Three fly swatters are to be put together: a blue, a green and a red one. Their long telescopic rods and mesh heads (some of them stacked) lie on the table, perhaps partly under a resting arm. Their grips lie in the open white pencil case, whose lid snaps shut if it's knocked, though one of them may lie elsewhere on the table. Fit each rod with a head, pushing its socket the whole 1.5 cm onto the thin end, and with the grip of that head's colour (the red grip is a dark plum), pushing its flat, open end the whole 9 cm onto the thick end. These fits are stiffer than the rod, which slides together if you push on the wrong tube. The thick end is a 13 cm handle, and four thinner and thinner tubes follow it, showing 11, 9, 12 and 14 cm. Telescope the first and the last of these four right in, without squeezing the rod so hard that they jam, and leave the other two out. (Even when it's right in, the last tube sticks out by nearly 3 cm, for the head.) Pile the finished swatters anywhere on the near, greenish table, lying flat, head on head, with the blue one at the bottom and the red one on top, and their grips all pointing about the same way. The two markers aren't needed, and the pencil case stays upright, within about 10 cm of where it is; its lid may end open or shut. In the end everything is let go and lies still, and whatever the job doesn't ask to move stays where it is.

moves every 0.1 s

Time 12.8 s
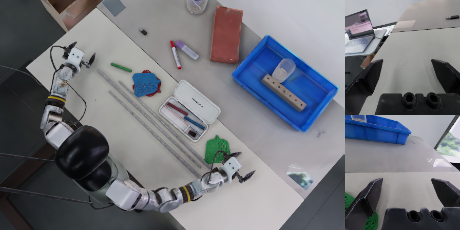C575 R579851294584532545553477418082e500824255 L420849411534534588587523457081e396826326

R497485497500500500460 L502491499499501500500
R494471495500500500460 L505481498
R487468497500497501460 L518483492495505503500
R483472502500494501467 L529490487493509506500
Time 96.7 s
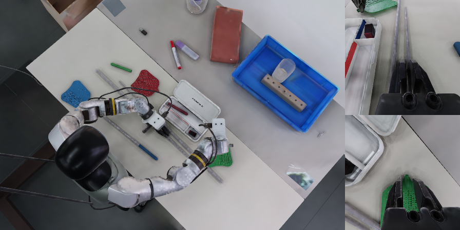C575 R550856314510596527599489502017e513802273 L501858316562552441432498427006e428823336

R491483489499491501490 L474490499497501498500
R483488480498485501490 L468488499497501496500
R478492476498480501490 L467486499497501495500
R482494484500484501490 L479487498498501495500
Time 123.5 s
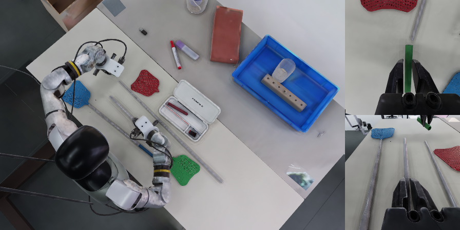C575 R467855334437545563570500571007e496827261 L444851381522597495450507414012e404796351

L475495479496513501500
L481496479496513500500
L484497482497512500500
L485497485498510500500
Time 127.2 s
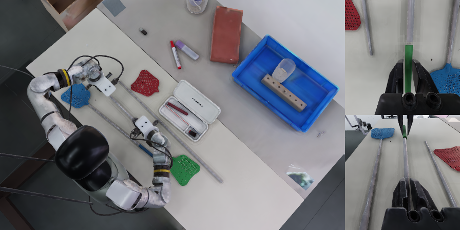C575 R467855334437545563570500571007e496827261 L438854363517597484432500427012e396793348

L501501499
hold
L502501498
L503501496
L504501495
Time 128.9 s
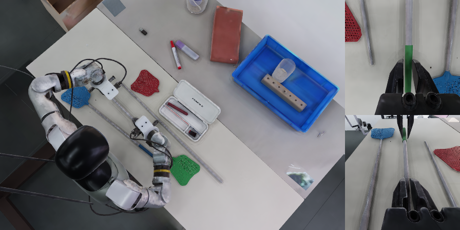C575 R467855335437545563570500571007e496827261 L442855360518597482429500429011e396794348

L508501492494502495504
L508500491496493497500
L510499489497497498490
L512499487498506497490
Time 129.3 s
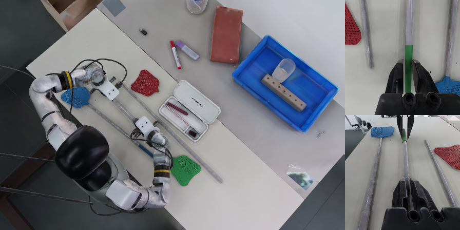C575 R468855334437546562570500571007e496827261 L443856359520596480432499427012e397795348

L514498487498504497504
R498499501 L514499485498497497500
R498498501 L515499483497501497490
R498498501 L514499485497509497490
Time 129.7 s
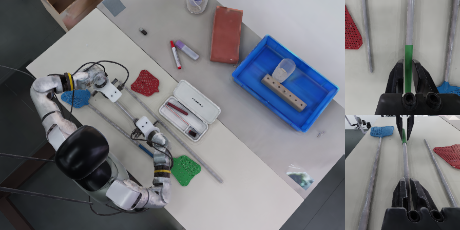C575 R468855334437546562571500571007e496827261 L445856357520596481433500426011e397796348

R498498501 L515499485497505497504
R497498501 L514499485497497497500
R497498501 L513499485498500498490
R498498501 L514498484497509497490
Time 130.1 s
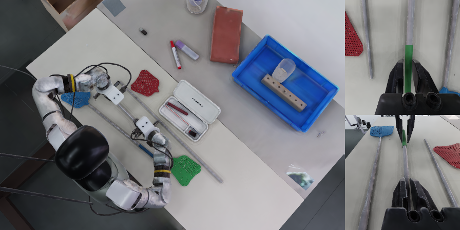C575 R468855334437547562571500571007e496827261 L447856355520596482433499426011e399797349

R498498501 L517498483497506497504
R497498501 L517499481497499497500
R497498500 L516499481497501497490
R498498501 L516498482497509497490
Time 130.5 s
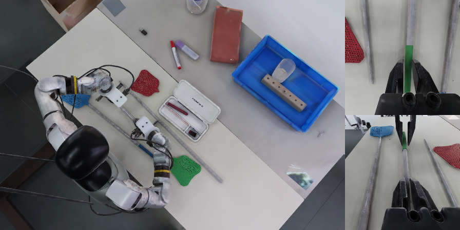C575 R468855334437547562571500571007e496827261 L450856352519596482433499425012e400798349

R498498501 L518498481497506496504
R498498501 L517498481497500497500
R498498500 L513498485498496498490
R498498501 L513498486497503497490
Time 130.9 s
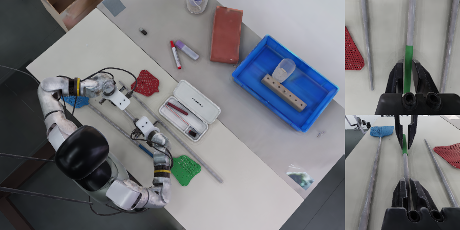C575 R468855334437547562571501571007e496827261 L453857349519597482435499424012e403799350

R498498501 L514498485497511496490
R498498501 L515497485497513495504
R498498500 L511498487498504497500
R498498500 L511498487498496497490
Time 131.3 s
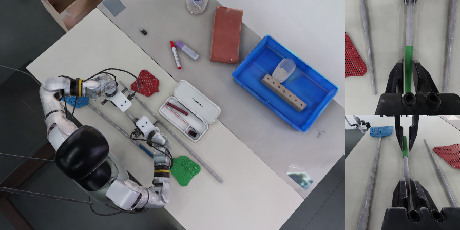C575 R468855334438547563571500570007e496827261 L454856348519596481431499428012e404800350

R499498501 L511498487497499497490
L509497490498504497504
L509497491498506496500
L509497492498505496490
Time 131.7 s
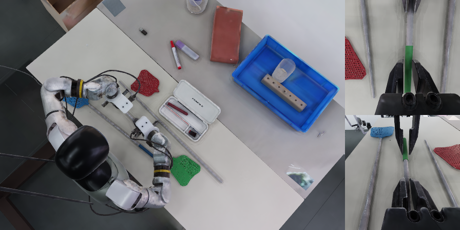C575 R468855334437546562571500571007e496827261 L456856346520596480432499426012e405801350

L507498492498504497490
L507498492498504497504
L507498492498504497500
L506498494498503497490
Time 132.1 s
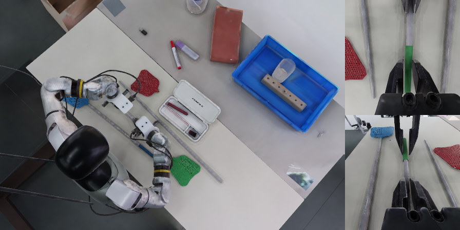C575 R468855334437546563571500571007e496827261 L456856346520596480432499426012e405801350

L506498494498503498490
L505498494498503498504
L504498495499502498500
L504499495499502498490
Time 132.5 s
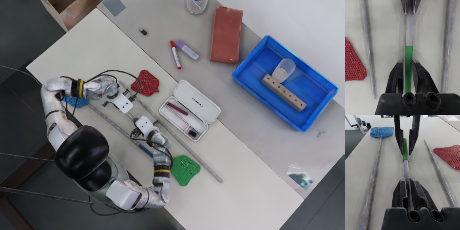C575 R468855334437546563571500571007e496827261 L456856346520596480432499427011e405801350

L505499494499502498490
L504499494499502498504
L504499495499502498500
L504499495498503498490
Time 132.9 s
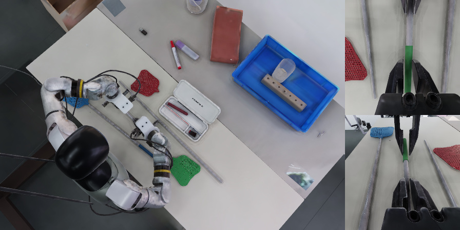C575 R468855334437546563571500571007e496827261 L456856346520596480432500427011e405801350

L504499495498503498490
L504499495498502498504
L504498494
L504499494499502499490
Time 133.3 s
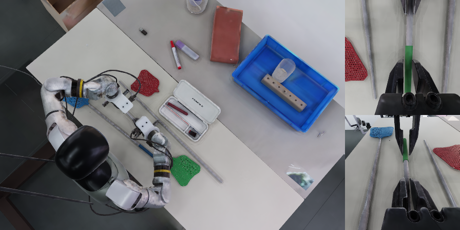C575 R468855334437546563571500571007e496827261 L456856346521596480431500427012e405801350

L501498497
L498498500499502499504
L499498499498503498514
L500499498498502498512
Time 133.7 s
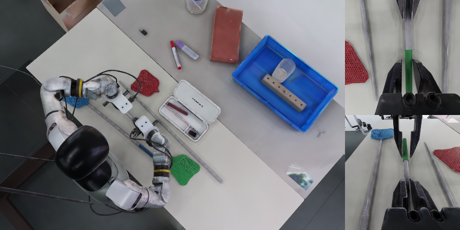C575 R467854335437545563570500571007e496827261 L457856345522595478429500430016e404800350

R502502499 L499500501499499500507
R505506497498502498500 L496501505501497502500
R504505497 L496502505501497502500
R503504497 L496501505501497502500
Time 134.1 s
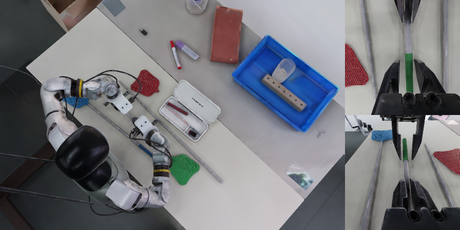C575 R467854335436544563570499571007e496827261 L457856345523595477429500430022e404800350

R502506498498501499500 L496486504
R501508499498500498500 L497471504
R501507499 L499472501
R501507500498500498500 L496478505499495497500
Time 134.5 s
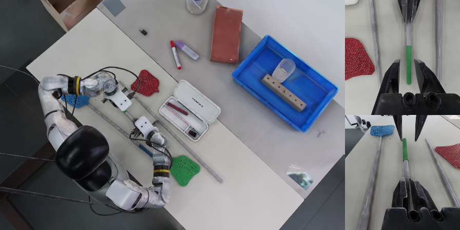C575 R467856334437547562570500571007e496827261 L456848346522595478430500428022e403796350

R500506501498500498500 L492481511498490495500
R501505501 L490481518498486492500
R500503501 L491483520498486490500
R501501501500500499511 L490485524498484489500
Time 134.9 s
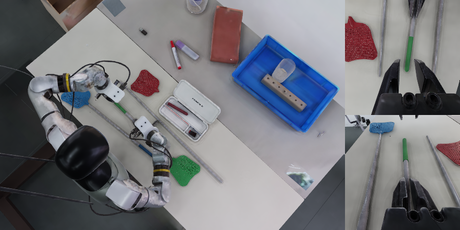C575 R467857334438549561570500571008e496827261 L452843352533592480443502418022e396792348

R501500501500500499511 L491484526498483489500
R501493501499500499507 L492483526498483489500
R501486500499501498500 L491482526498484489500
R502486498494500494500 L490483527499483489500
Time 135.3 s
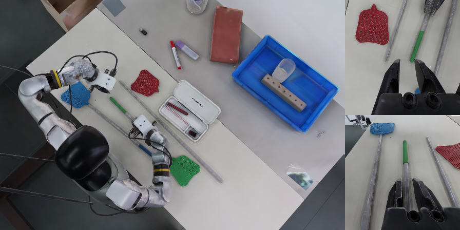C575 R467855334439551560570500571016e497826262 L447839360546588485461505408022e390787344

R506490496490501489500 L490483527499483489500
R507495494486501486500 L490482527499483489500
R506499491484501485500 L490482528499483489500
R508501490482501484500 L489482529499483489500
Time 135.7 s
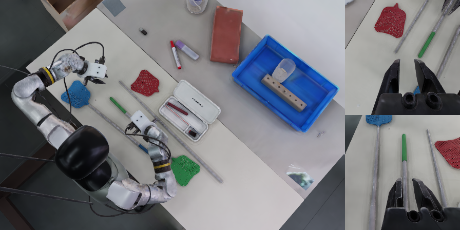C575 R469852333449569551570499572016e501822267 L443834369558581493481505402022e387782341

R509502490482501483500 L489483529499482489500
R509502489482501483500 L488482529499482489500
R509502489482501484500 L487482529499482489500
R510502490483502484500 L487483529499482490500
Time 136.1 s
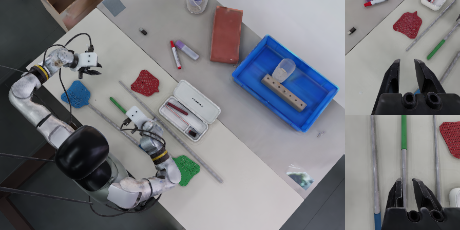C575 R472851331465587536569498572016e504816277 L440829378567574503502503400022e387779340

R509502491485502486500 L487485526499484491500
R508502492488502489500 L489488521499487494500
R508502493489502491500 L489491517499490495500
R507501495491502492500 L490493514499491497500
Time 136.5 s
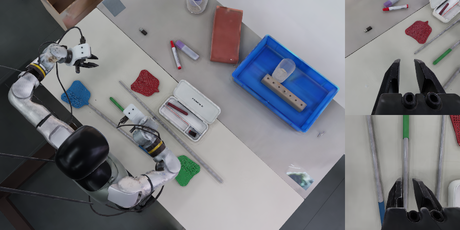C575 R473851328477595523569499573016e503811285 L437825384572568512515501401022e387778340

R507501497493502493500 L490494513499491497500
R506501497494502494500 L491496511499493498500
R506500498495502494500 L491496511500493498500
R505499499496502495500 L492496510500494499500
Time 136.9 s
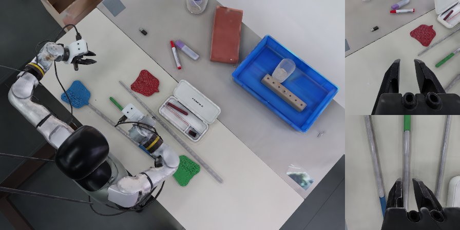C575 R474851327483597516569500573016e502809289 L436824387574565516522499402022e387778340

R505499500496502495500 L493496509500494499500
R505499500496502495500 L492495510500494499500
R504499500497502497500 L494497508500495499500
R502500499 L494498506500497500500
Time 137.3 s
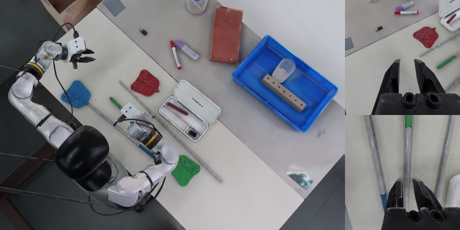C575 R474851326487598512568500573016e502806291 L435823389574564519526498403022e387778340

R503500501 L496499504
R504499503 L496499503
R504498503 L496499503
R503498503 L496499503
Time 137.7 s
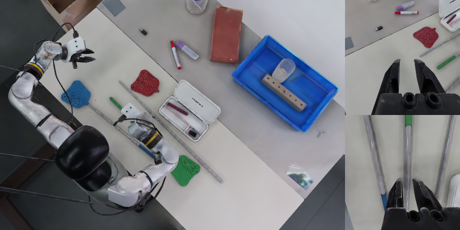C575 R474851326487599511569501572016e502805291 L435823389574564519527498404022e387778340

R502499502 L497498503
R502499501 L498499501
hold
hold
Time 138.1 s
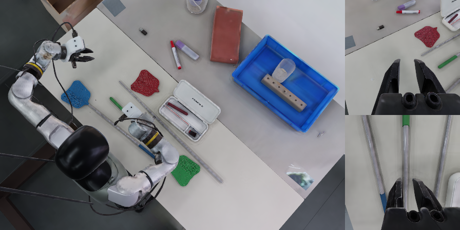C575 R475851327488599512570500572016e502805291 L434823390574564520528498404022e387778340

hold
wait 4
R500507498
R501513497
R500516497
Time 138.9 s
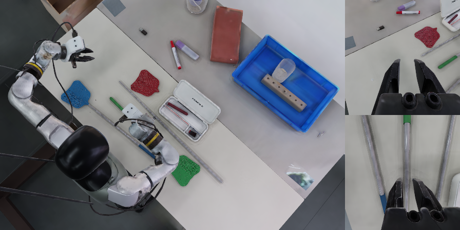C575 R475853326487598511570501572016e502806290 L434823390574564520528498404022e387778340

R501515499
R501514500
R500513500
R500509499
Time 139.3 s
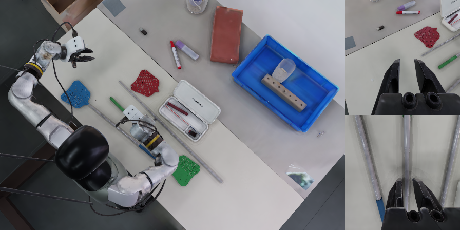C575 R475857326488599512570500571016e502808289 L434823390574564520528498404022e387778340

R499506499
R498503499500500500489
R499501500500500500489
R499501499e501496501
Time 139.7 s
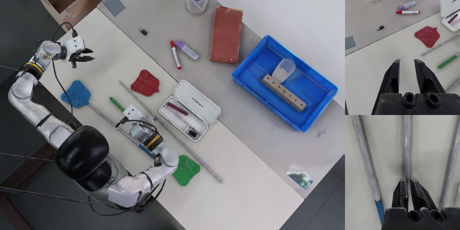C575 R476857326488599512570500571007e502808289 L434823390574564520528498404022e387778340

R499501499
R498494499497499499500
R499487500496498497500
R501483499495499495505
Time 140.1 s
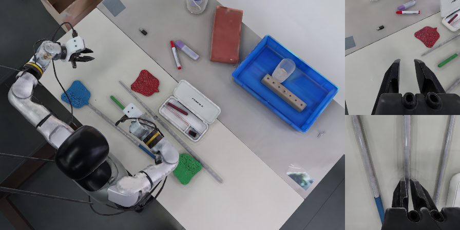C575 R476855327491599512570498572007e502805291 L434823390574564520528498404022e387778340

R499483497494499496500
R499490497495499497500
R499497497496500499500
R499503497
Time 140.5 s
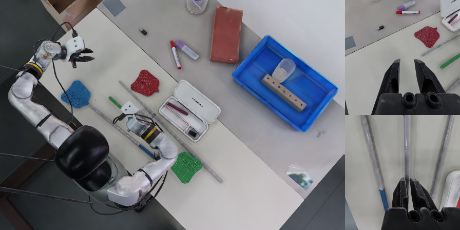C575 R476850326494600506569500573007e501800295 L434823390574564520528498404022e387778340

hold
hold
hold
hold
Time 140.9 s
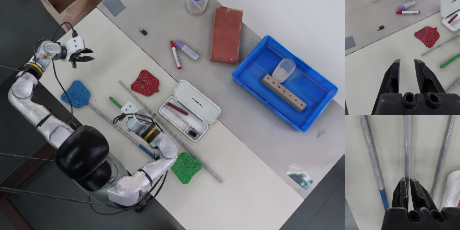C575 R476850326494600505569500573007e501800295 L434823390574564520528498404022e387778340

hold
R503494503499492498500
R507487506498484496500
R509484507497479495500
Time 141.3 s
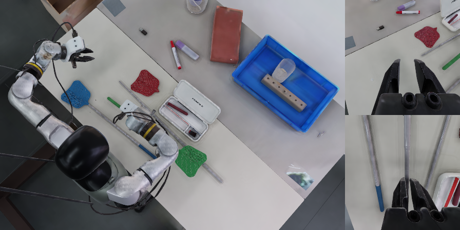C575 R477847328497600505559498581007e502793297 L434823390574564520528498404022e387778340

R510487505495479495500
R511488506495479494500
R513487507496479494500
R512488507497479495500
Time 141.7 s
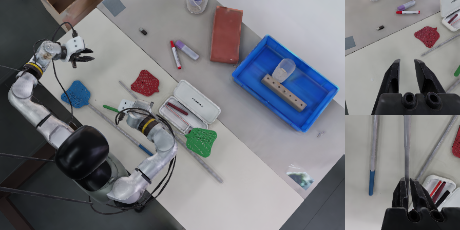C575 R480841330503600500535499594007e501783298 L434823390574564520528498404022e387778340

R512490507498478496500
R510493507499478497500
R510494507500478498500
R509496506500478498500
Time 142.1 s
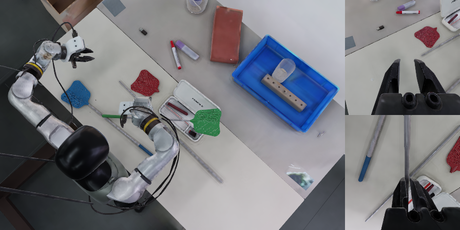C575 R482839332505600499511501599007e501779298 L434823390574564520528498404022e387778340

R508497506501477499500
R508498506501477499500
R508498506501477499500
R508498506501478499500
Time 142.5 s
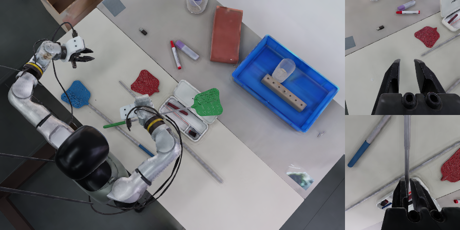C575 R484839333506600501479500598007e503778296 L434823390574564520528498404022e387778340

R508498506501478500500
R507498505501478500500
R505499504500478500500
R504500503500478500500
